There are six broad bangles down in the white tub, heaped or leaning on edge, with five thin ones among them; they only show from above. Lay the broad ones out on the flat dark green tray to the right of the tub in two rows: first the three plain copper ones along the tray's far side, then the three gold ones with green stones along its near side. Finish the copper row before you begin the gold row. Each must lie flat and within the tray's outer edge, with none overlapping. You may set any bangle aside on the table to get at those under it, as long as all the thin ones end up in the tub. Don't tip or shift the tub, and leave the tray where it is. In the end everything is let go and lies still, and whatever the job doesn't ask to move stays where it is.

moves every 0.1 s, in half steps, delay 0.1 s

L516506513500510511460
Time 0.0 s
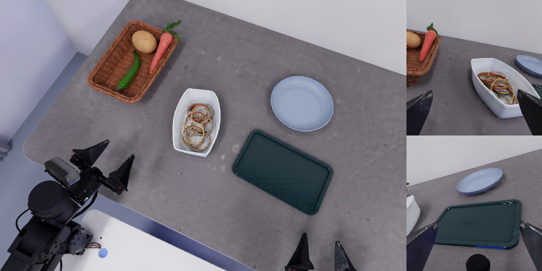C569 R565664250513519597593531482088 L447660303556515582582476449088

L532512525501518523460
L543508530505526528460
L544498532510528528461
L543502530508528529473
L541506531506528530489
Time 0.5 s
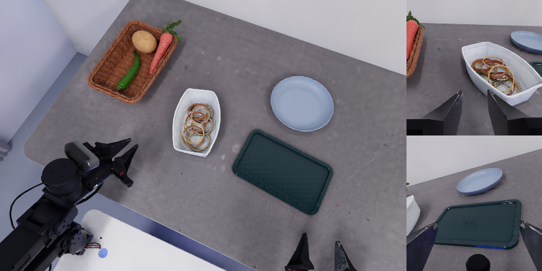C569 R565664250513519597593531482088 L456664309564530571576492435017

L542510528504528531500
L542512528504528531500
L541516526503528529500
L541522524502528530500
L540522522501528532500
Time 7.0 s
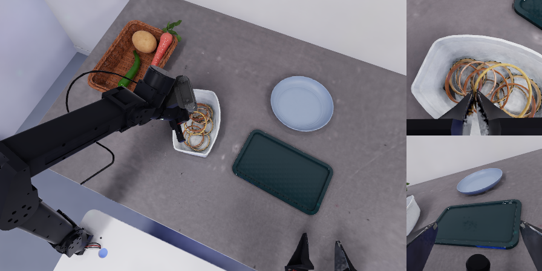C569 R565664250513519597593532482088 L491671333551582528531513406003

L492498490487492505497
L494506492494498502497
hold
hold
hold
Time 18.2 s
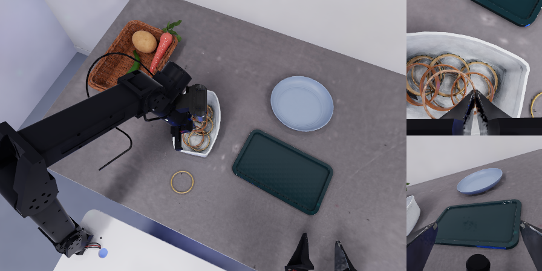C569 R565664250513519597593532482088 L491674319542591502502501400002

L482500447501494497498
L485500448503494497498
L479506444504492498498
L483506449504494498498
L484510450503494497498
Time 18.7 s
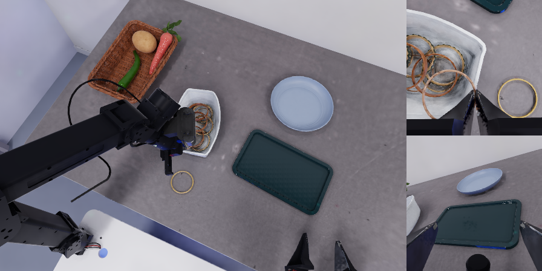C569 R565664250513519597593532482088 L485676304542590504507502400002

L479514446503492497498
L484512450504494498498
L487524458503494497498
L484538457505492496498
L488534466504494498498
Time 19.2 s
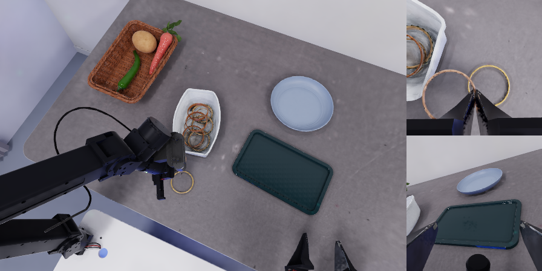C569 R565664250513519597593532482088 L479682291543590507511502401002

L499538481505494496498
L502550488505492496498
L502552495505494496498
L506542504505496496498
L509526507504498494498
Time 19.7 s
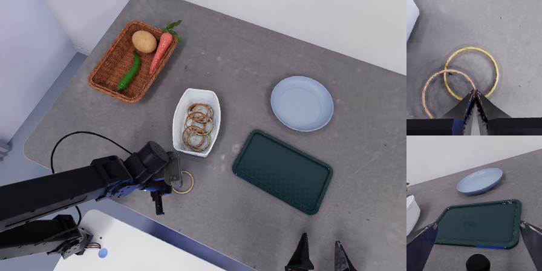C569 R565664250513519597593532482088 L478694287542590509515503401002

L509516505
L507506506503500497514
L506500504501502497512
L505498502501502497508
L504496500
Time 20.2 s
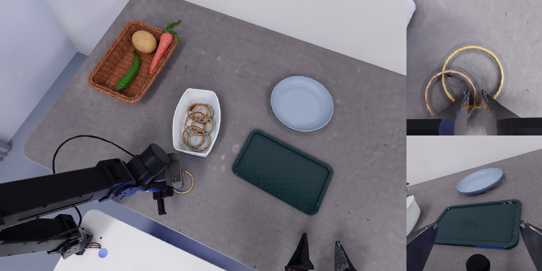C569 R565664250513519597593532482088 L478696287543590510516504401013

L504496500
L504498500
L502482499
L499464498
L500448506500504494500
L499442513496506491500
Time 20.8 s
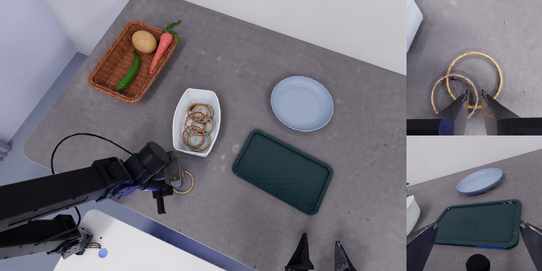C569 R565664250513519597593532482088 L479690288546588511515504401013

L501436523495510487500
L505432526495514483500
L503458512495510489500
L499486498497506497500
L497502493
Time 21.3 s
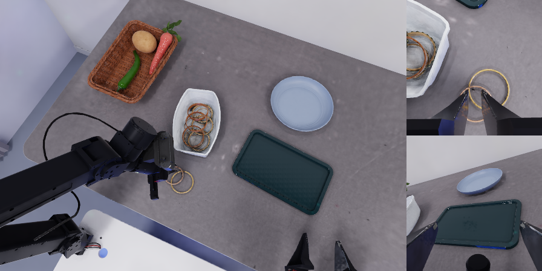C569 R565664250513519597593532482088 L479679293554584506510501401013

L500500496
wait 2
L506496510499504498500
L520490542497508493500
L530484583493514483500
L531484615494518476500
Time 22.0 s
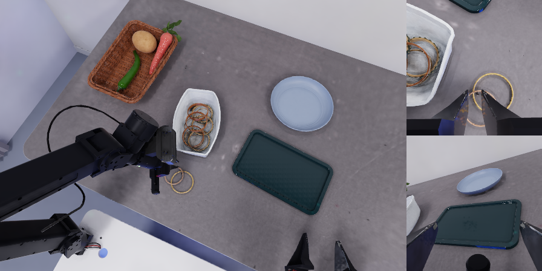C569 R565664250513519597593532482088 L483677301558581501506498400013

L520490626497518471500
L509498614499516472500
L500500574500512480500
L500500526500508489500
L502500499498504496500
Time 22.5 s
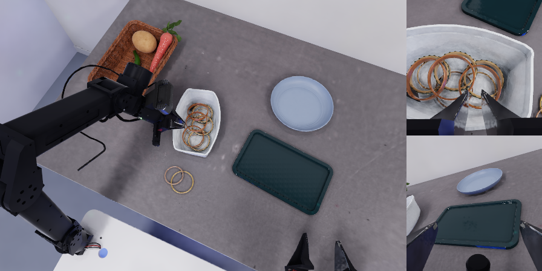C569 R565664250513519597593532482088 L485676325571571495497497400013

L502500495
hold
hold
L500502496
hold
hold
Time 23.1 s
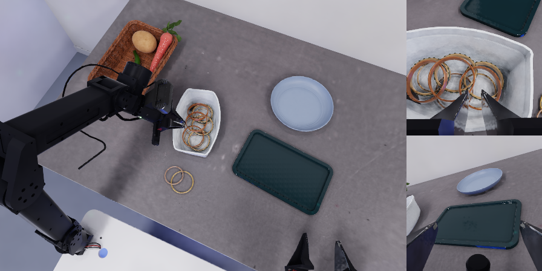C569 R565664250513519597593532482088 L485676325571570494496496400013

hold
L520512500
L537520500
L535516501
L525516507501498502500
L517520510
L512522508
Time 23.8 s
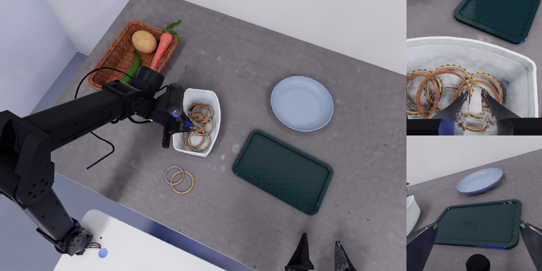C569 R565664250513519597593532482088 L492681324571570492494494400013

L511518506
L507512506
L502512506
L500514506
L502518506
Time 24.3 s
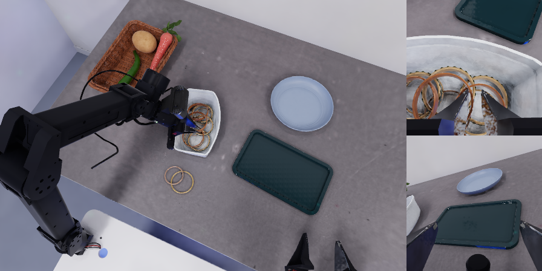C569 R565664250513519597593532482088 L494683324571570492494494400013

L502518506
L502514506
L500508504
L498504505
L498504505
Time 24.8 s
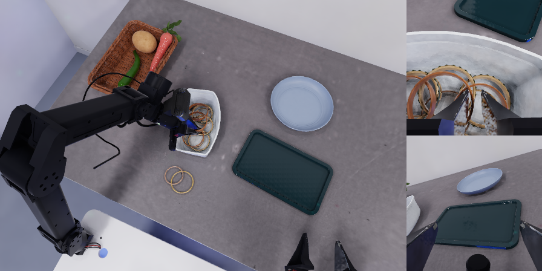C569 R565664250513519597593532482088 L495685323571570492494494400013

L499504507
L496504506
L497502503
hold
hold
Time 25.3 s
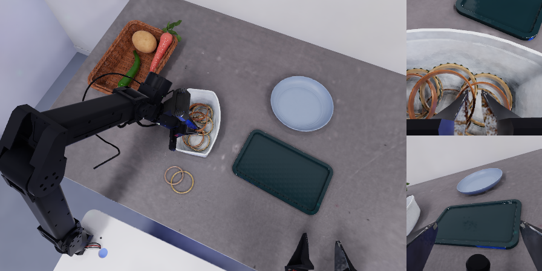C569 R565664250513519597593532482088 L495686324571570493495495400013

hold
L501500502501500502487
L501500502501500502487
hold
hold
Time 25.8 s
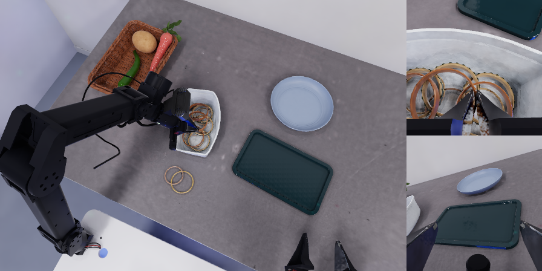C569 R565664250513519597593532482088 L495686324570571494496495400003

hold
L500484500
L500468500
L500446500510496504497
L499434498517490510497
L499458498513492510497
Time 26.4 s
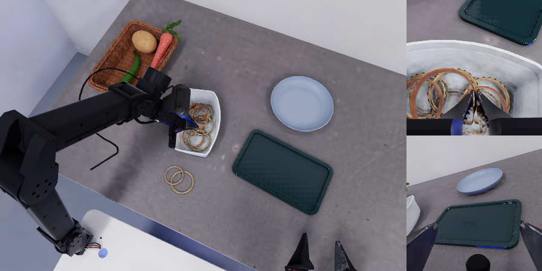C569 R565664250513519597593532482088 L495677324568573500498501400003

L498488501504496505497
L496506500
L496502502
hold
hold
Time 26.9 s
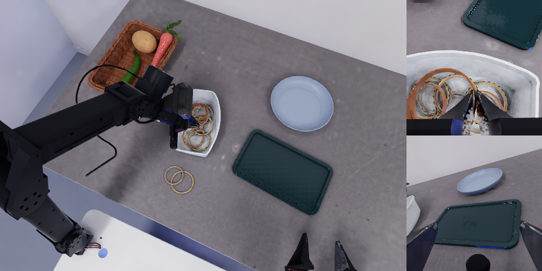C569 R565664250513519597593532482088 L495675324567574502499503400003

hold
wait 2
L528494488
L556488479498498501497
L556486479
L555488481499496498497
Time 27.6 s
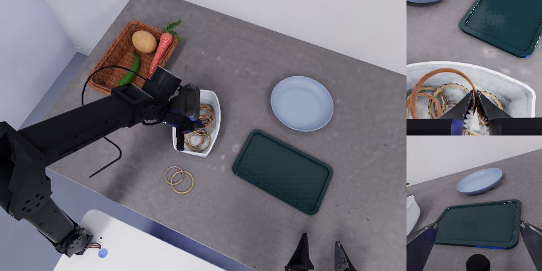C569 R565664250513519597593532482088 L502673320567575501499502400003

L561490481500494500497
L563488480
L564492477499496498497
L565498479497494499497
L561498481
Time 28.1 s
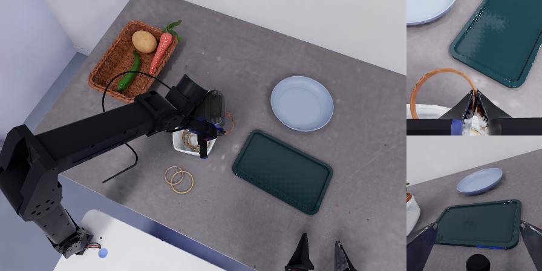C569 R565664250513519597593532482088 L516672315566575502502501400003

L563500480499496498497
L568504480
L561508481500494500497
L564510477
L568510480499494498497
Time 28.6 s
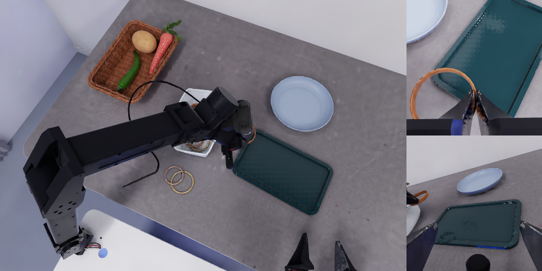C569 R565664250513519597593532482088 L531674309566575503504499400003

L561510481
L561510479
L568512480501496497497
L563512480
L562512478499494498497
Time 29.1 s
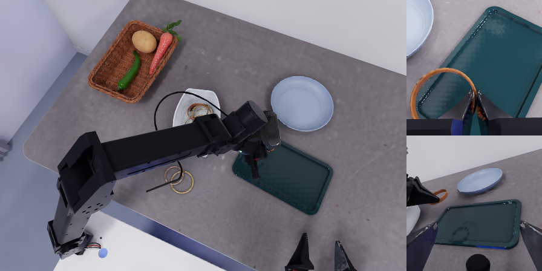C569 R565664250513519597593532482088 L546678303566575503506498400003

L567512479499494498497
L559512480
L559516475498496501497
L564516477
L558516478
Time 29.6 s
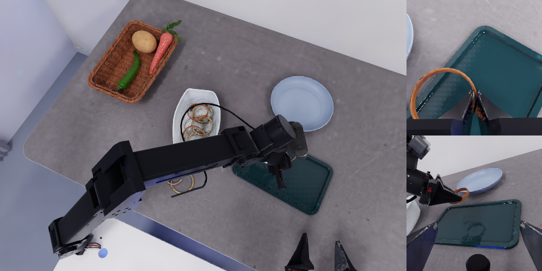C569 R565664250513519597593532482088 L561680298567574504509497400003

L556520474498496501497
L563522476498494501497
L554520479
L545532479
L549538482499496503497
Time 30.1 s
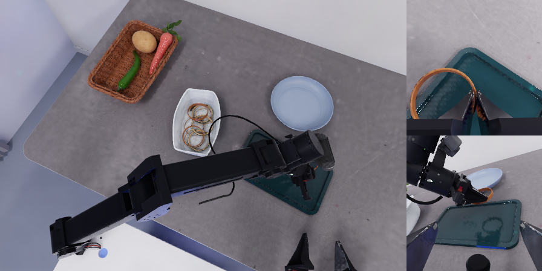C569 R565664250513519597593532482088 L575684292567574504511496401003

L532548489
L510554492
L504536498
L505522502
L506510504503498497514
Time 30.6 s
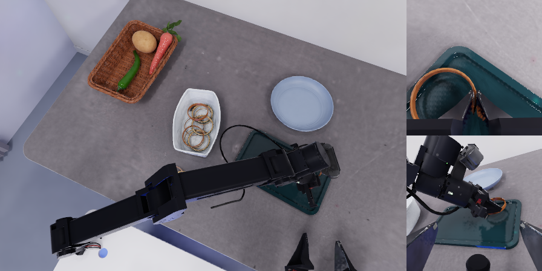C569 R565664250513519597593532482088 L578693290565576504512495401003

L506504504503498497511
L506500504501498497507
L503500503
hold
L503504501
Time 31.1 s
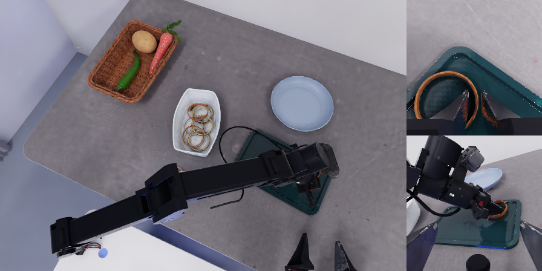C569 R565664250513519597593532482088 L579694290565575505513495401014

L501482502
L496462502
L476446510498498501500
L458434520496494502500
L447432529494492502500
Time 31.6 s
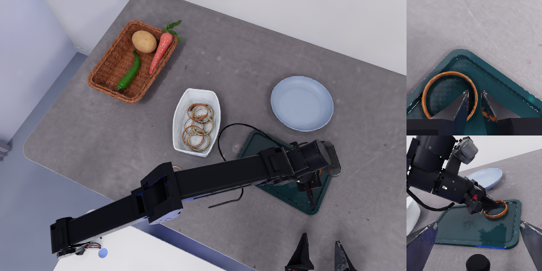C569 R565664250513519597593532482088 L575685292565576506515495401014

L441440531493492503500
L439442525491492504500
L438442524491492504500
L440440523491494504500
L439442525491494504500
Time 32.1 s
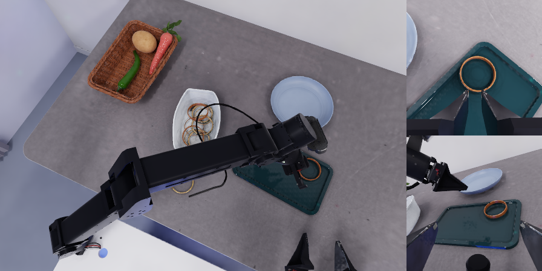C569 R565664250513519597593532482088 L561670300563577507522490403014

L460466514493496503500
L485490500
L496504491
L500504489
L500502494
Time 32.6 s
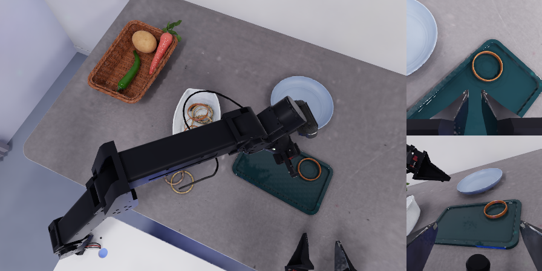C569 R565664250513519597593532482088 L556665303562578507525488404014

L500502494
L500502496
hold
hold
hold
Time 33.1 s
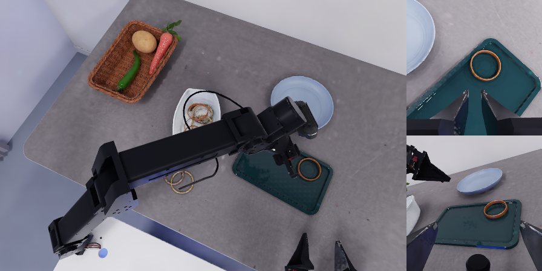C569 R565664250513519597593532482088 L556666302562578506525488404014

hold
L488504512
L452510546497496503500
L407514589494492507500
L361516628492486508500
L326522627490484508500
L310526601487486505500
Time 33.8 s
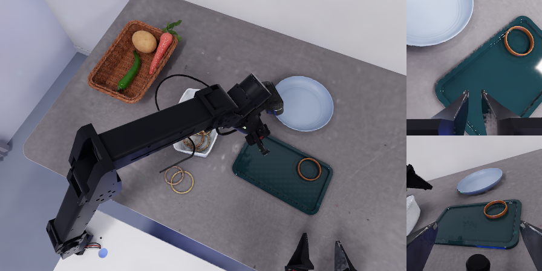C569 R565664250513519597593532482088 L530672322556583505535482408014

L314522574487486501500
L335518547488488498500
L374512525492492497500
L424504510496498495500
L470496502
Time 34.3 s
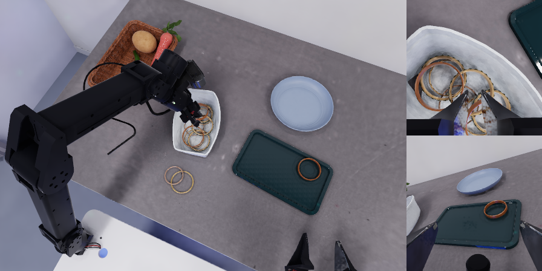C569 R565664250513519597593532482088 L493678334553584503546474415014

L497492497
L504492498
L502494499
L502494499
L502494499
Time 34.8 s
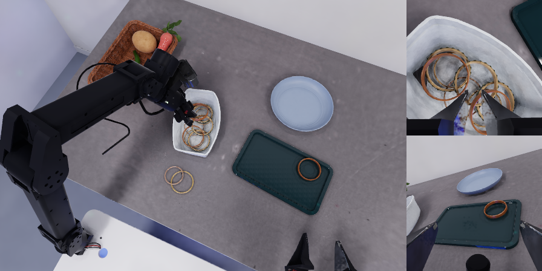C569 R565664250513519597593532482088 L492677333555584503545473415014

hold
hold
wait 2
L514516507
L525530513
L524530511
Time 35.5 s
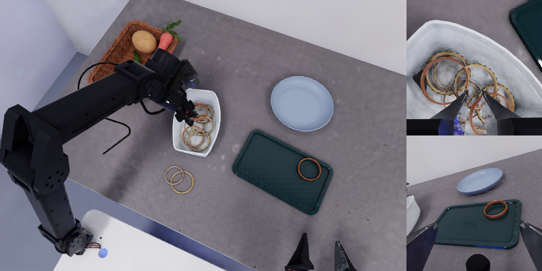C569 R565664250513519597593532482088 L495679334555583502544473414014

L515526509
L511524511501496502500
L510524509
L508522508
L503512507
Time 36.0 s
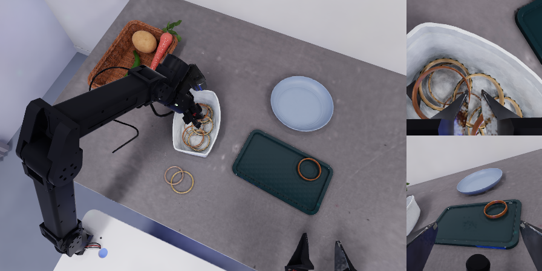C569 R565664250513519597593532482088 L498685335555583502544473414014

L500512506
L500516504
L500520504
L500522504
L500516504
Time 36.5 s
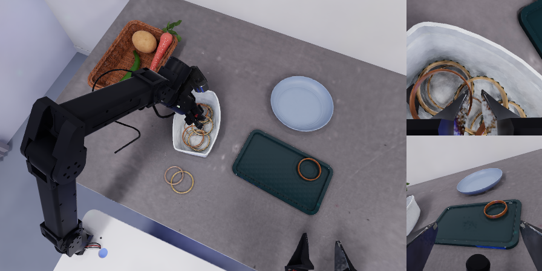C569 R565664250513519597593532482088 L499687336555583502544473414014

L499510503
L497506503
L495506504
L494506502
L496506502
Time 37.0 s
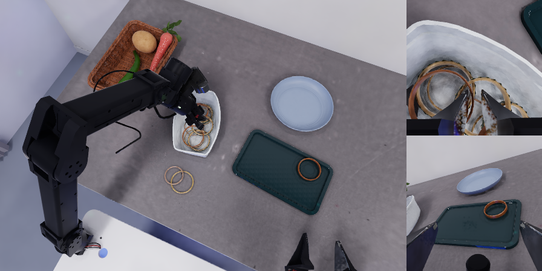C569 R565664250513519597593532482088 L499688336555584503544474414014

L498504501
hold
hold
hold
L500500500500500500486
L500500500500500500486
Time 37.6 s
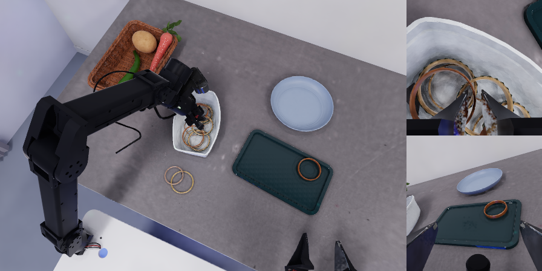C569 R565664250513519597593532482088 L499689336554584503545474415004

hold
hold
hold
L500484500
L500468500
L498454496516498506497
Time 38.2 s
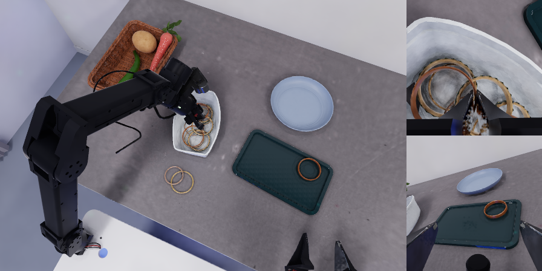C569 R565664250513519597593532482088 L499687336554584503545474415003

L500450494531496511497
L501450493538494512497
L500452496538492512497
L498470501525494507497
L500486504510498502497
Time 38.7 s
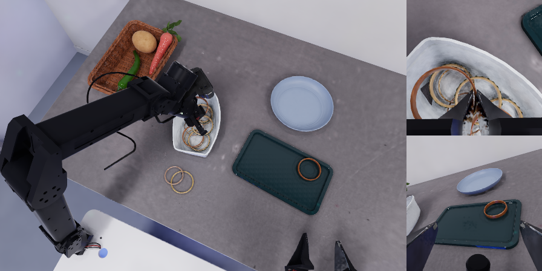C569 R565664250513519597593532482088 L499676333547585525549499413003

L498498505
L497498503
L499496503
L499496503
L499496503
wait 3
L527492487
L552484474
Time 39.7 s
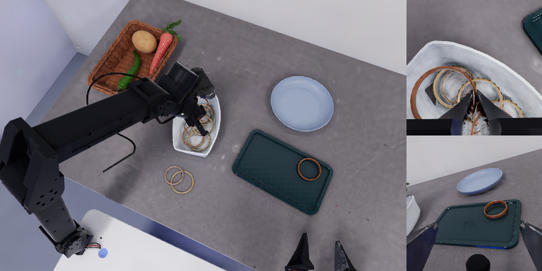C569 R565664250513519597593532482088 L499675334546585526550500413003

L555488471
L552496469498498501497
L556500472
L557498472
L560504466497498499497
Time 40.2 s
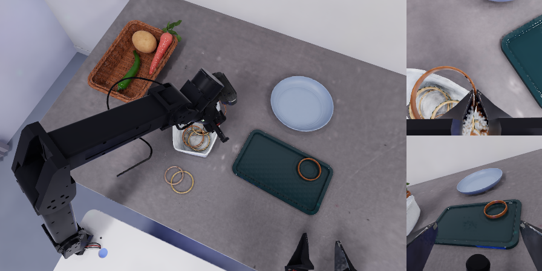C569 R565664250513519597593532482088 L514672327547585526549500413003

L562510467
L556512472
L559516469
L561520470498496501497
L555522471
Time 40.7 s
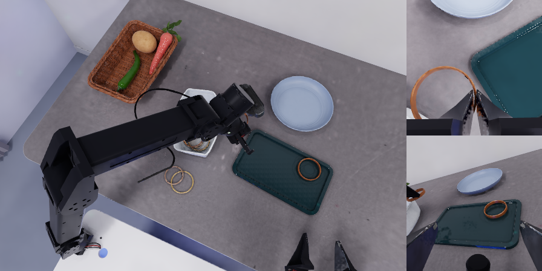C569 R565664250513519597593532482088 L529674320547584526550499413003

L554522469
L559522471498496501497
L556522472
L554524469
L559524469500498500497
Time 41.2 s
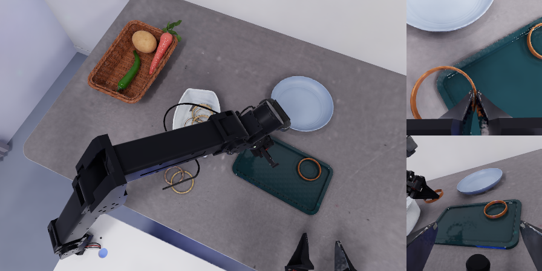C569 R565664250513519597593532482088 L543678312547585525550498414003

L554524473
L555526471498498501497
L557528472
L549528473
L546538470499496503497
